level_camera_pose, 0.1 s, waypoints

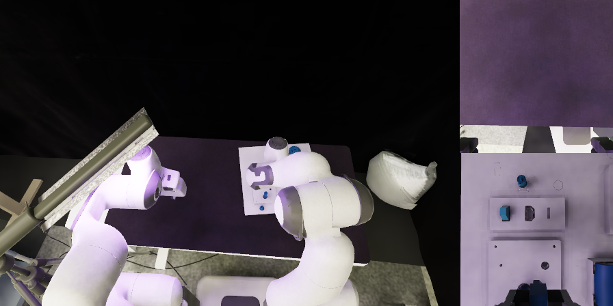R 155 1098 602, 0 100 2, 100 0 6, 11. L -277 911 435, -1 100 0, 100 1 -7, 78. Camera 1215, -2 83 56, 100 3 0
R539775401500600502600500506011 L431728359499600500600501493078

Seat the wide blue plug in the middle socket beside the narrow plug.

R535782417500600500600500506000
